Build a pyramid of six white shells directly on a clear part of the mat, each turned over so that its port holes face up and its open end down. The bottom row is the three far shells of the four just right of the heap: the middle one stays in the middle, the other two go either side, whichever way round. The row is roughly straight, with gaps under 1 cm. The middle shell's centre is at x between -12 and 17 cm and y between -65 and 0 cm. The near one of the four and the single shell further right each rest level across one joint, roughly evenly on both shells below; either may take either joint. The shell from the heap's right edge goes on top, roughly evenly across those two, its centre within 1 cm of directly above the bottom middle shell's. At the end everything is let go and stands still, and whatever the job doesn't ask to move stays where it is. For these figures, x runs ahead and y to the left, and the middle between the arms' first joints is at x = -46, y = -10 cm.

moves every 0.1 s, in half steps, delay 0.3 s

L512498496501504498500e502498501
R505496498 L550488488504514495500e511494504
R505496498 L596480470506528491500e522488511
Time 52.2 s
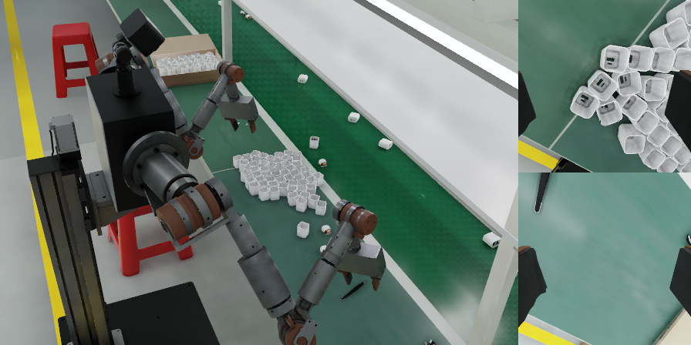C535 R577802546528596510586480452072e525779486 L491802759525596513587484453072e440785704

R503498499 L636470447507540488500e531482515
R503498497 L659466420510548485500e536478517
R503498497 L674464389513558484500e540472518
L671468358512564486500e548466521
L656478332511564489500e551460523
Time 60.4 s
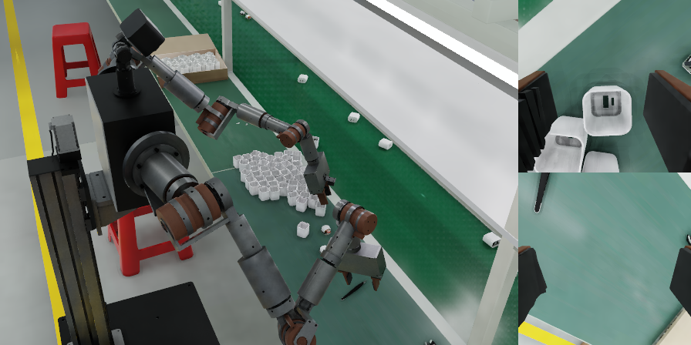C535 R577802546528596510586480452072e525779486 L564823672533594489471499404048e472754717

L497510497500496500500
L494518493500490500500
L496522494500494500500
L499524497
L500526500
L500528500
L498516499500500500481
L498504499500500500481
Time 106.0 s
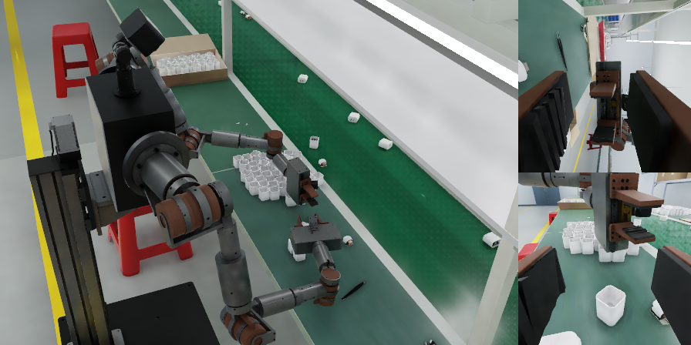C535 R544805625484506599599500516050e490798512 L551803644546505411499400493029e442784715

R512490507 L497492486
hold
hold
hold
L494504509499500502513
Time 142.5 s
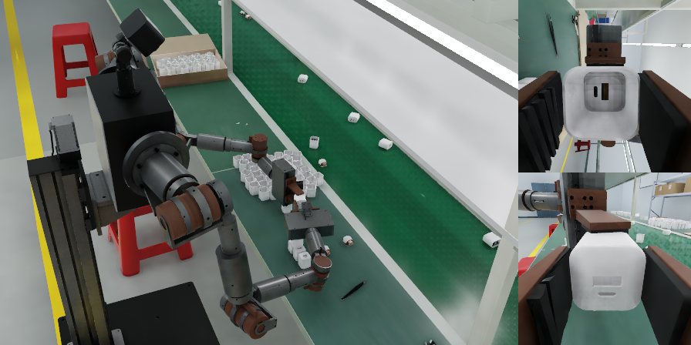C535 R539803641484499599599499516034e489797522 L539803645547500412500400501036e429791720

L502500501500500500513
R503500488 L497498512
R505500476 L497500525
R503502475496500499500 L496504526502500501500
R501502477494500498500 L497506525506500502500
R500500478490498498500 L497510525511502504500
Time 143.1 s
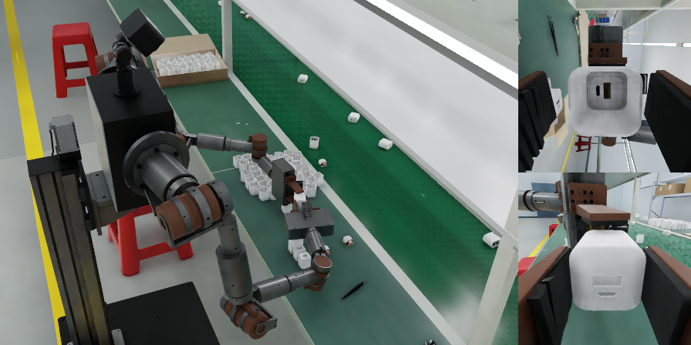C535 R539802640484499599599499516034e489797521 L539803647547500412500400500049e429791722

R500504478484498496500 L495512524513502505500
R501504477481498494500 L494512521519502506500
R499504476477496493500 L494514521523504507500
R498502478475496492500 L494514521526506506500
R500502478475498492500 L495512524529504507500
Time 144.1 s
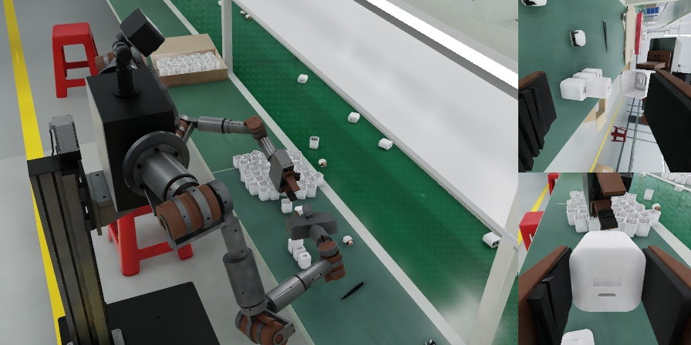C535 R539804628482531593598497520034e500794505 L536809659541532415509405469049e430786740

R503500477473498491500 L495514524528502505500
R502500479473496491500 L496512522531502504500
R502500479473496491500 L496512522531502504500
R502498479476496490500 L496510522529502503500
R501498481478496491500 L496510520525500502500
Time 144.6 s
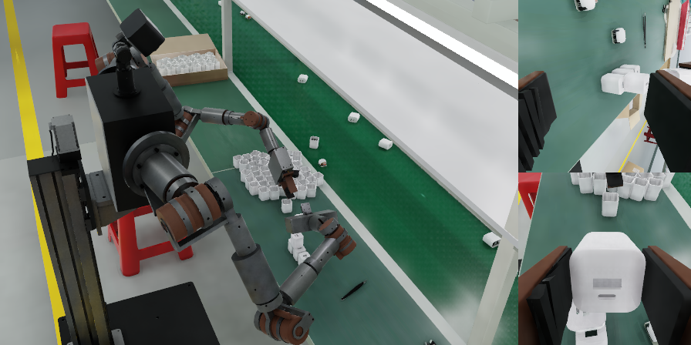C535 R539805621482558579597497524034e513788502 L533813665536558427513420442049e436780747

R501498487484498496500 L497506512515500500500
R503498493484498496500 L498506510519500501500
R501500487475496492500 L498508516526500504500
R500498489473496491500 L499504513527500502500
R501496492475496492500 L500502511530500501500
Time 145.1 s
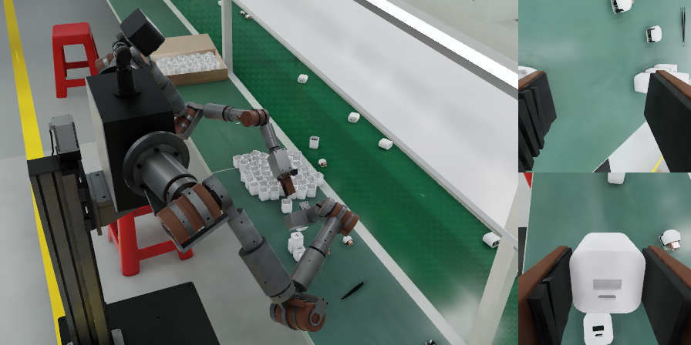C535 R539805616484575564596496528034e523783505 L532816670534575443514436425049e441776749

R503496493475496492500 L499504508529500503500
R502498490473498491500 L499504508527498502500
R503496493473498491500 L500502506528498500500
R500498494475496492500 L500504506530498501500
R500500494475496492500 L500506504528498500500e520504450
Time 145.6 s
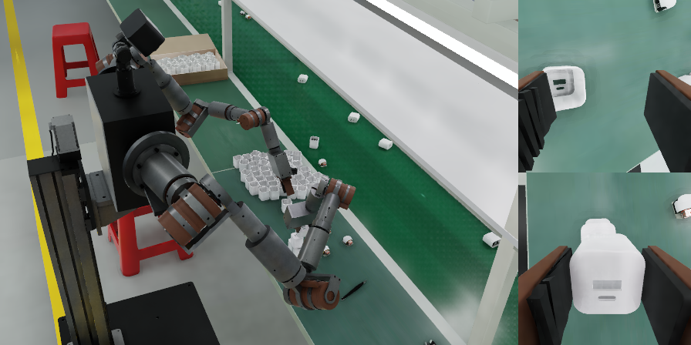C535 R539806612488590542595497532034e531776515 L531818675532589466516459410049e448772745

R500502494477496493500 L500506504525498502500e512514444
R500500500486498497500 L498504499514498502500
R500500500486498497500 L498504499514498502500
R501504496481498494500 L501506503521496502500
R500502500484498496500 L503504499517498500500e501514449
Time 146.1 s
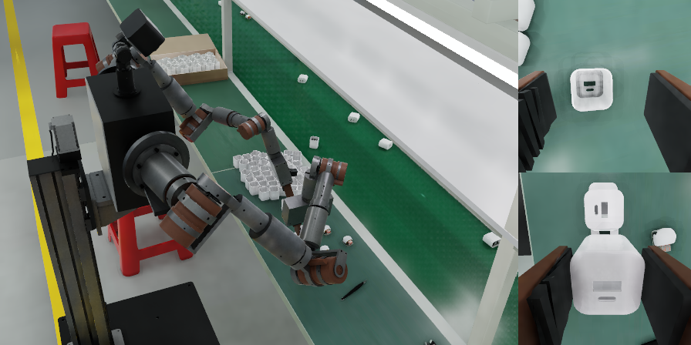C535 R539807609494598520593499536034e535770527 L531820676531595490519484403048e454772735

R499502502489498496500 L501502498513498499500e492522449
R500504500493498497500 L498504495506498500500
R499504502 L500504500504500501500
L500504500e491514479
R500504500 L500504500e486518477
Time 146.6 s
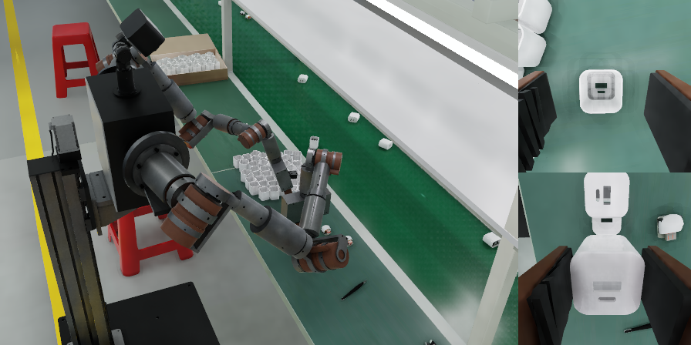C535 R539808609497600506593500537034e536767534 L530821677530595505521498402048e455774725

R501506498 L499508497
R501504498 L500506500
R500504500 L500504500
R500506500 L500504500
R500506500 L499506502e490510487
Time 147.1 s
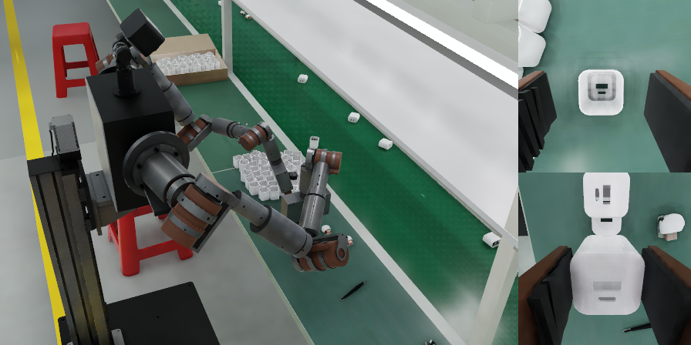C535 R540808609498600506593500537034e536767534 L531822677530595506521500402048e454776722

R498504499 L500506500e489512485
R498504499 L501506498
R500504500 L500504500
hold
hold
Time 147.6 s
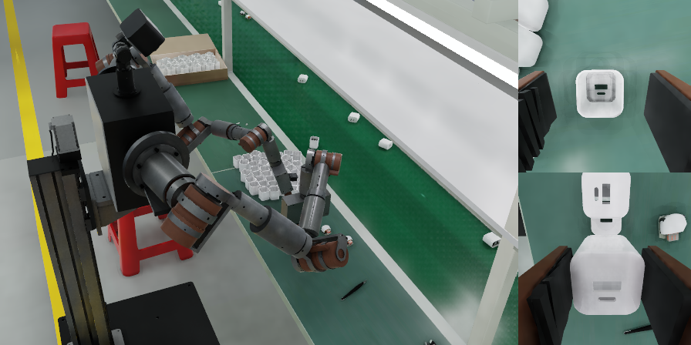C535 R540809609498600505593500537034e536767534 L531823677530595506521500402048e453777720

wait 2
R499512502 L499504502
R498522506 L499506502
R497526503 L499508502
R497528501504500501500 L499508502
R500528500 L499508502
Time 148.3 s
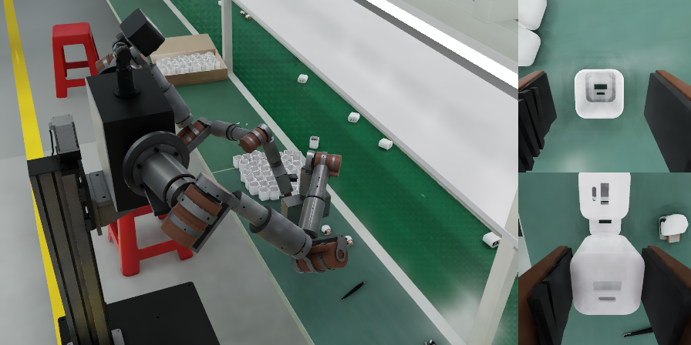C535 R540811609498600506593500537034e535768534 L531824677530595506521500402048e452777720

R500526500 L500506500500498500500
R499526497 L500514500
R498526499 L500522500
R498518499 L499524502
R499510497 L499526502e487512490
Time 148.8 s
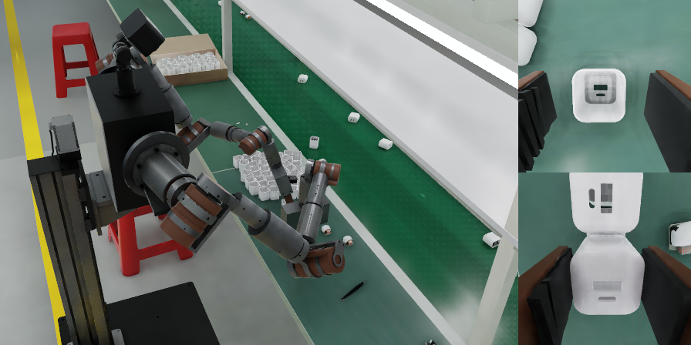C535 R539818610497600508593500538034e533771532 L531826677530595506521499402048e451778720

R500506500503500499516 L498516499500500500481e491510490
R500502500503500499516 L498504499500500500481
R501500498500500500505 L500500500500500500494
L500500500500500500495
L500500500500500500495
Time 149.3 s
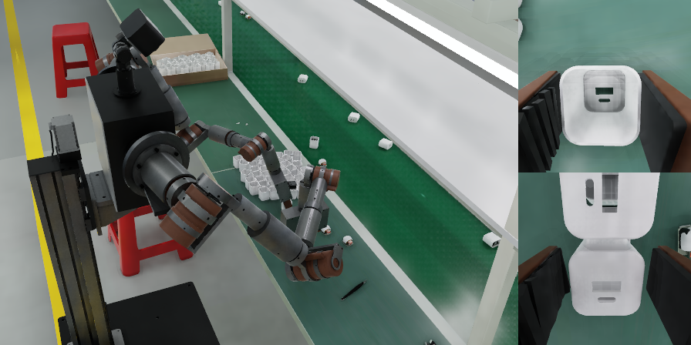C535 R539822610497600508593499538047e532772531 L530832678529595507522500402035e449780719

L500500500500500500505
R500488500 L500488500
R500476500 L500476500
R499474502 L502472501
R501476503 L500474500
R500480504506500502500 L500474496496500500500
R500482506509502504500 L500476494489502500500
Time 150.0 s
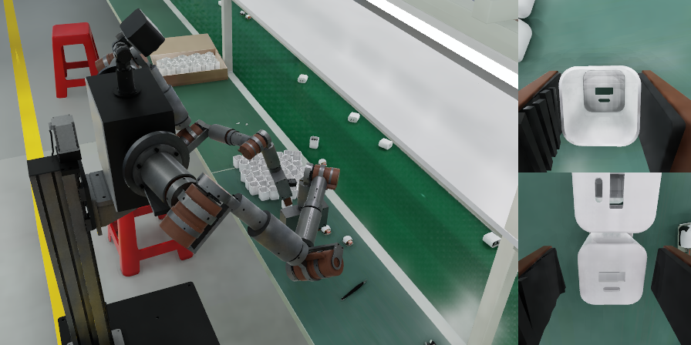C535 R539820609497600508592500538050e532772531 L530829678530595507522500402035e450780719

R499486508516502504500 L503480488481504499500
R497488512521502506500 L502482484477504499500
R497494512527504509500 L501484481470502499500
R498496514531504508500 L502486479465504497500
R497498512532504511500 L501486481462504498500
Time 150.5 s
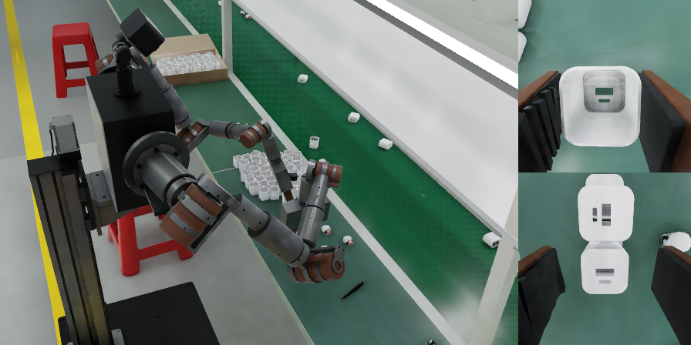C535 R538814612495598517593499537050e533772528 L531822674531595496520489403035e450779721

R497498514534504512500 L499488482462502498500
R495500513534504512500 L501486481462502498500
R495500513534506512500 L501488481464502498500
R497498514534506512500 L501486481465500497500
R495498513534504512500 L499486480462500498500
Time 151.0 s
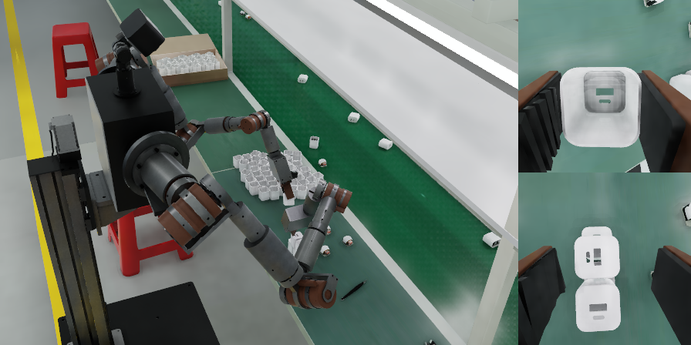C535 R538812617487587548594496533050e527780515 L531817668532587462515456412035e443783725

R493500512534504512500 L499486480460500497500
R495500513532504511500 L501486481463498496500
R492498514534504512500 L499488480463496496500
R494498515534504512500 L499486480463496496500
R493496517533504513500 L499486480463496496500
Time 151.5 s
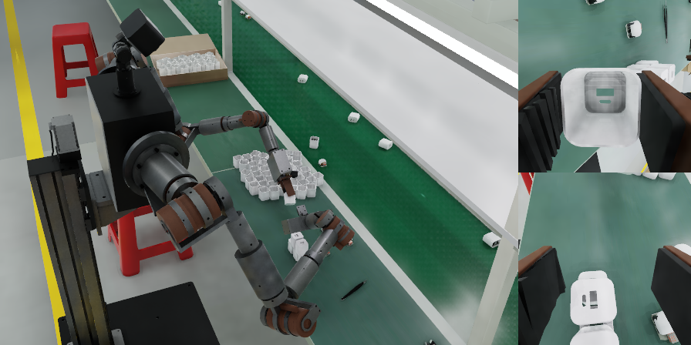C535 R537810622482566573596495529050e516787504 L532813662534568436512429431035e435787727

R494492519533506513500 L502486479464496494500
R496496511519504507500 L501492487480498496500
R495494513520502508500 L501492487478498496500
R497484523533504509500 L501484481466496493500
R495486524532504511500 L500484478464494492500
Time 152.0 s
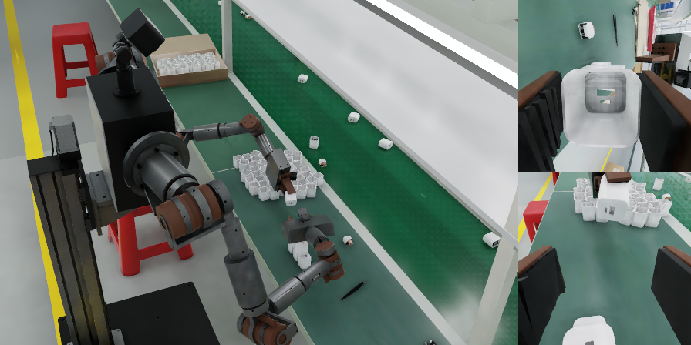C535 R536808627480536591597497523050e500794503 L532809657540539417510408461035e426792724

R496486522528504511500 L501484477465494490500
R495484524524504510500 L501484477471496493500e490504483
R495484524519502506500 L500486478479496494500e496502490
R497484523512500503500 L502486479486498497500
R497484523507500503500 L502486479492500499500
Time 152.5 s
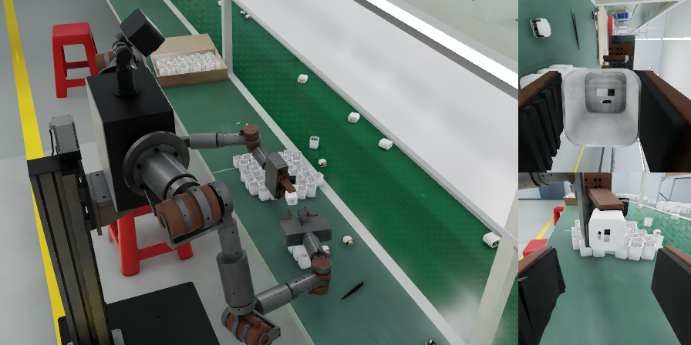C535 R535804632481509598598499519050e490797510 L533804652546510412503401490035e422794717

R498488514 L501492487
R499496504 L500498496
hold
hold
R498502510
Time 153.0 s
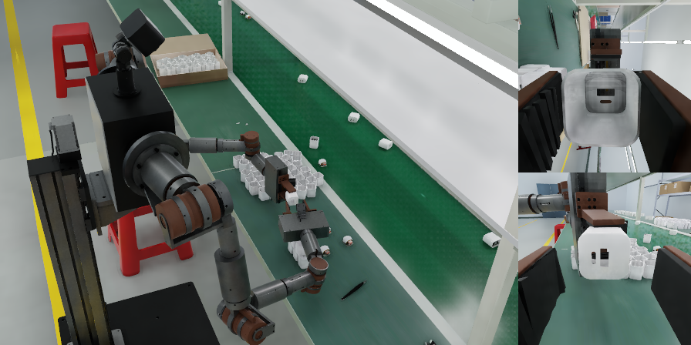C535 R534801637482499598598500518050e487798517 L533802647547501412500400500035e422795714

R496504520
R496502522
R494500521
R495500524 Le500500522
R494498526 Le500498526
R497498514500498500479
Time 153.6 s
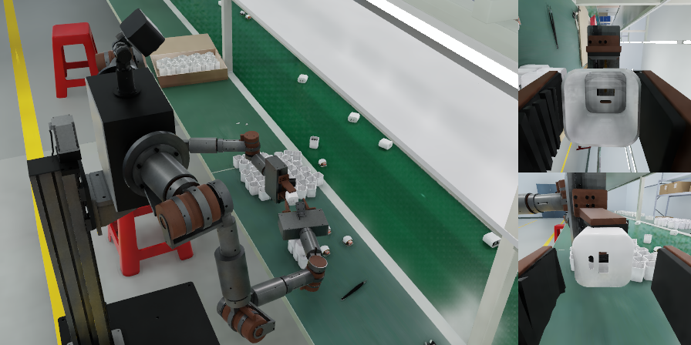C535 R534801640482499598598500518050e487798519 L533802647547501412500400500035e422795715

R499498504500498500479
R501498503500500500494
R500500500500500500494
R500500500500500500494
R500500500500500500504 L500498500500500500514
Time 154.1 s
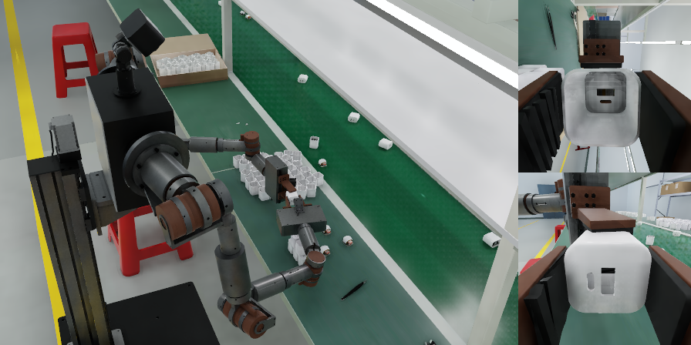C535 R533801644481499598598500519035e488797522 L533801647547500412500400500035e422794716

L499500502500500500513
R503500488 L500500506
R505500476 L499500508
R506502474496500499500 L498500510
R503502475494500500500 L498500510e498498521
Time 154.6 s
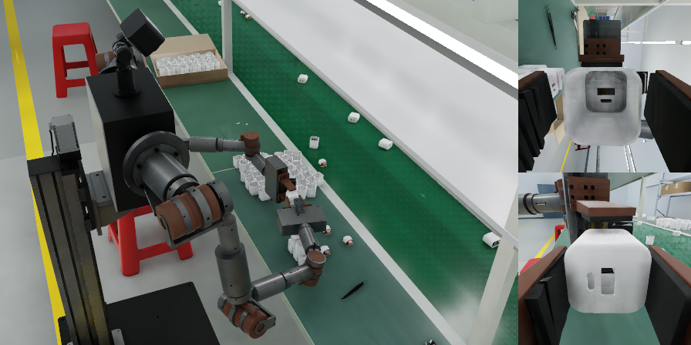C535 R533801644481499598598500519035e488797522 L533801647547500412500400500048e422794717

R504500474488500497500 L498500510e497498523
R504500474483498495500 L496500509
R503500475480496492500 L498498510
R504500474474496490500 L499498508
R504500474471498491500 L499498508
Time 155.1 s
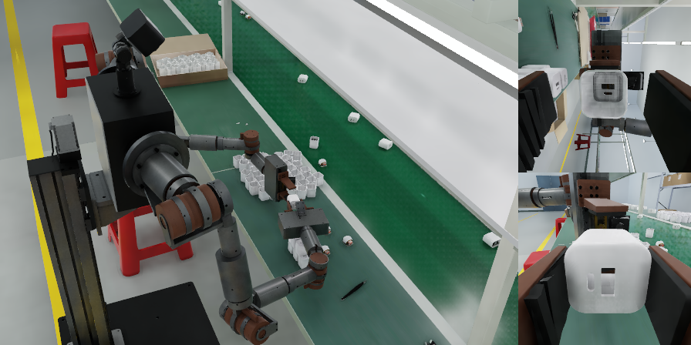C535 R534801637480506598598501520035e490797515 L532802650547500412501400500048e421794720

R506502474470498490500 L496496509
R506500474470496490500 L496496509
R506498474470496490500 L496496509
R506498474468496489500 L497496507500500500524
R508496475470496490500 L499496508500498500524
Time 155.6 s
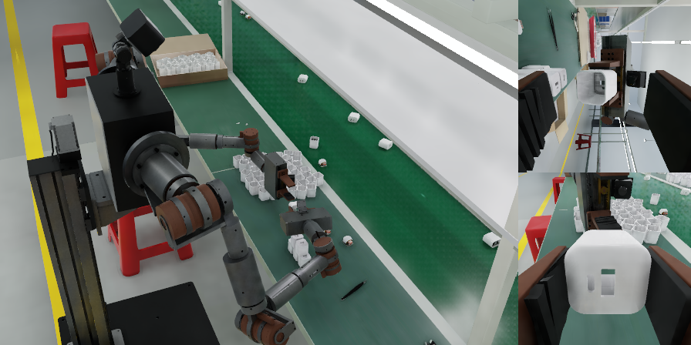C535 R535802630479533592598499522035e501794505 L532800651547500412500400500048e421794722

R508496475472496489500 L497496507500498500505
R507496477472496489500 L495496507
R505496487483498493500 L499498504
R506494491481498493500 L500498504
R502500486471496491500 L498496506
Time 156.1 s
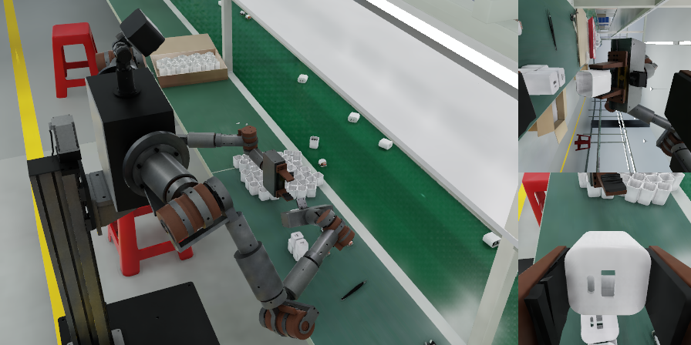C535 R535802624480558579596498526035e515787503 L531799653547500412500400500072e420794723

R504494489471496491500 L497496507
R506494491471496491500 L497496507
R506496491470496490500 L498496506
R505494493470496490500 L497496507
R503494493470496490500 L497496507
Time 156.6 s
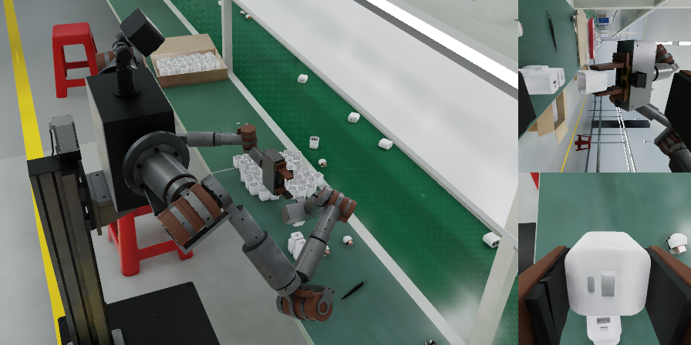C535 R536802619483577561595498530035e526781509 L531798655547500412500400500072e419794724

R503496493470496488500 L497496507
R503498493472496489500 L498496506
R502500494473496491500 L498496506
R501500498483498495500 L499496504
R500500500485498494500 L499498504
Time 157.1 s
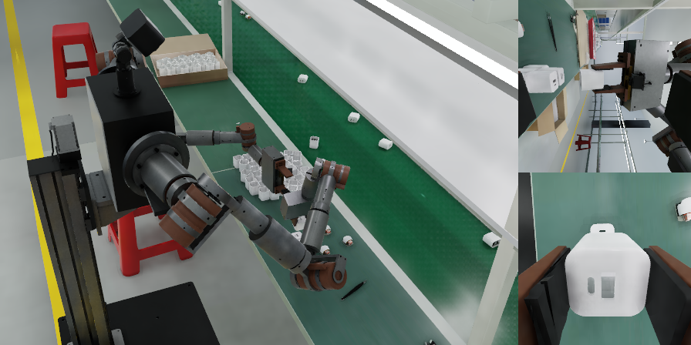C535 R537802615490594532594498534035e535771524 L530797657547500412500400500072e418794726

R500502496479498494500 L499498504
R500502500483498495500 L499498504
R501502503486498497500 L499498504
R500504500490498498500 L499498504
R499502502 L497498503
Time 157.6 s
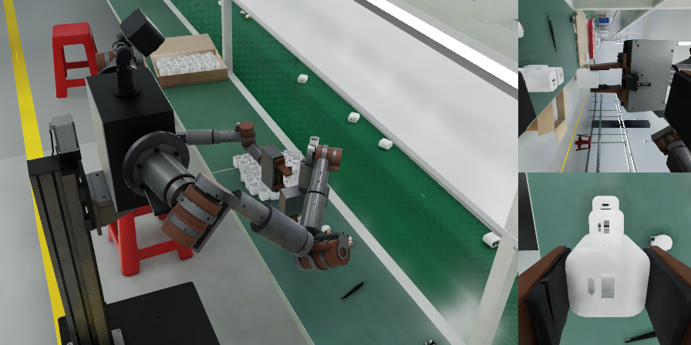C535 R537803613495599514593500536035e537765534 L530797658547500412500400500072e418794726

R500504500 L497498503
R500506500 L499498504
R500506500 L499498504
R500504500 L499496504
R500504500 L499496504
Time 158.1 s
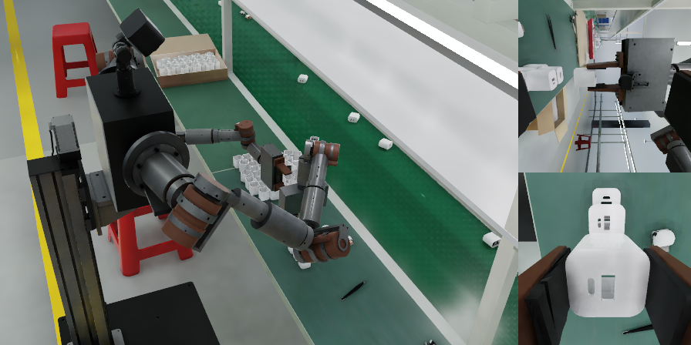C535 R538804614496600507593501537035e537763539 L529796658547500412500400500072e417794727

R500504500 L499498504
R498506499 L499498504
R498506499 L499498504
R500504500 L499498504
R500504500 L499498504
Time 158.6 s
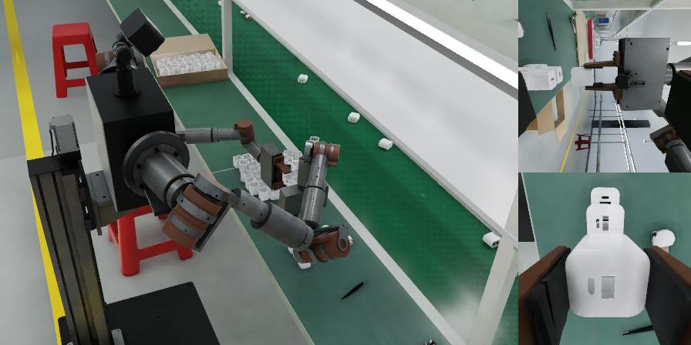C535 R538805614497600507593501537035e537764539 L529795660547500412500400500072e417794728

hold
hold
hold
hold
R501508498
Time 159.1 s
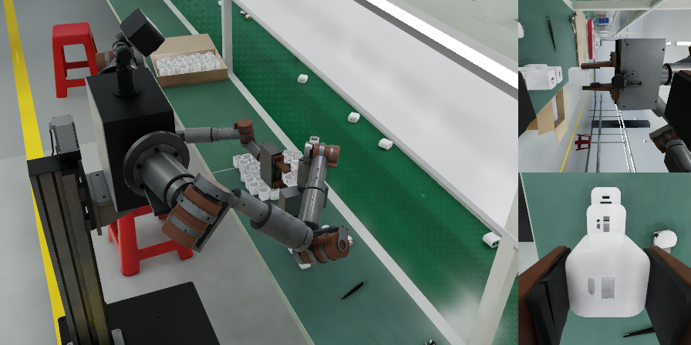C535 R538806614497600507593501537035e537764538 L529795660547500412500400500072e417794728

R501516498503500499500
R501520498
R501520498502500501500
R498520499
R498524499
R500518500
R501510498
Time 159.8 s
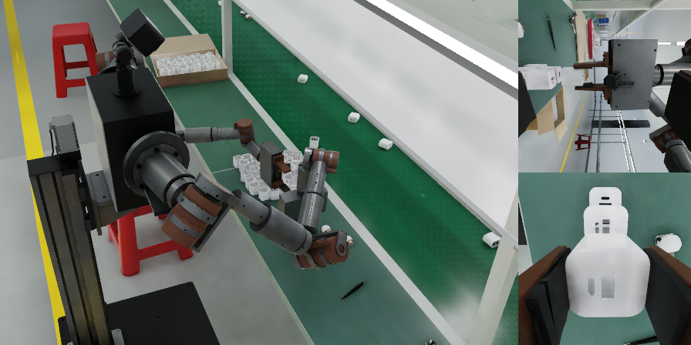C535 R537810614497600509593500538035e536766536 L529795660547500412500400500072e417794728

R500506500500500500515
R498502499500500500515
R498500499500500500505
hold
hold
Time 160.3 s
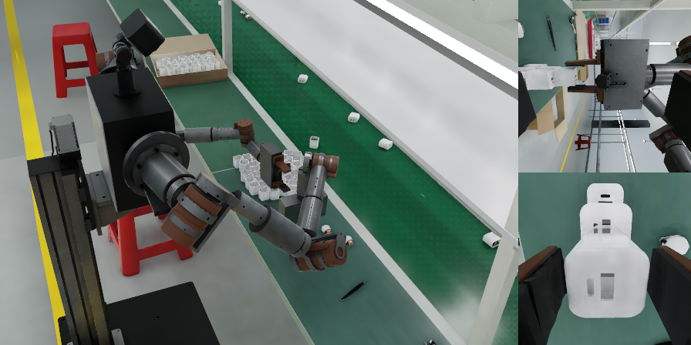C535 R538813614497600509593500538047e535768535 L529795660547500412500400500072e417794728

hold
R500490500
R500478500
R502474501503500499522
R501472503503500499522
R500472500500500500505
R502472501
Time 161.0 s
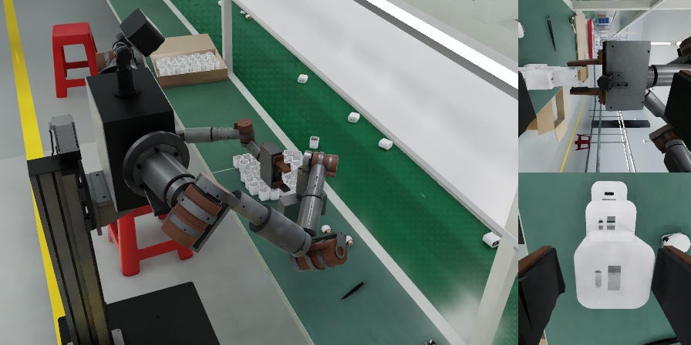C535 R537811613497600509592500538058e535767536 L529795660547500412500400500072e417794728

R501472503
R501472503
R500474500
R500472500
R501484503
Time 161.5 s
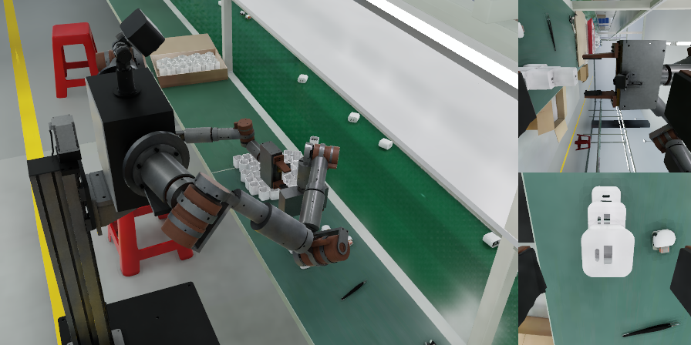C535 R538804613497600509593500538072e537764537 L529795660547500412500400500072e417794728

R501496503
hold
hold
hold
hold
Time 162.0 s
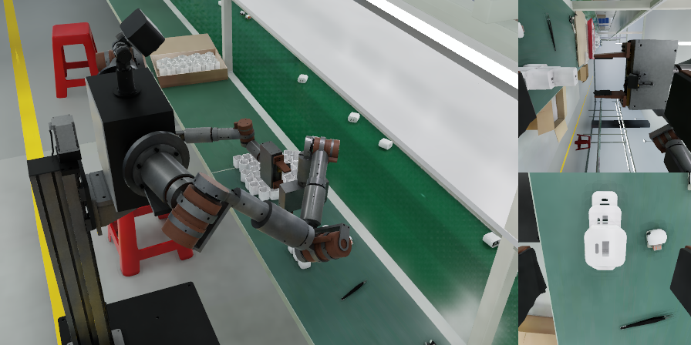C535 R538800613497600509593499538072e538762539 L529795660547500412500400500072e417794728

hold
hold
hold
hold
hold
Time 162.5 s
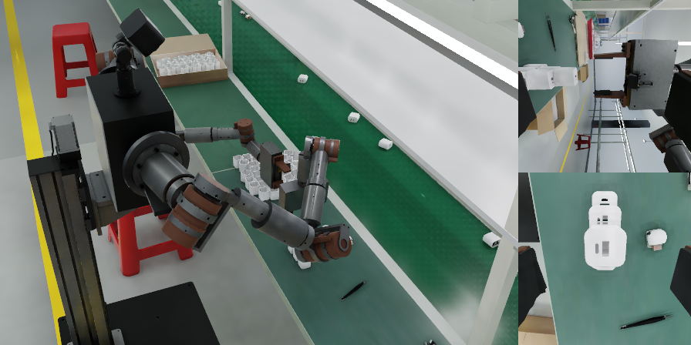C535 R538800613497600509593499538072e538762539 L529795660547500412500400500072e417794728

hold
hold
hold
hold
hold
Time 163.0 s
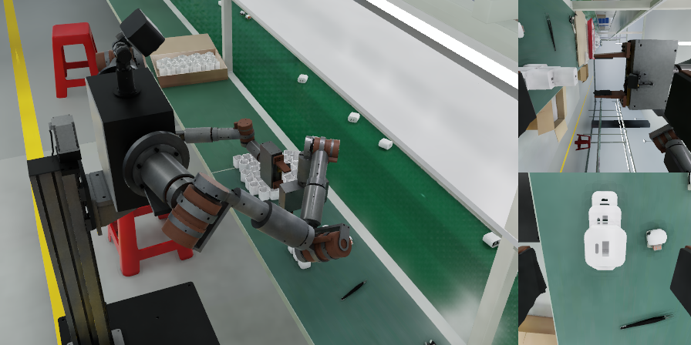C535 R538800613497600509593499538072e538762539 L529795660547500412500400500072e417794728

done
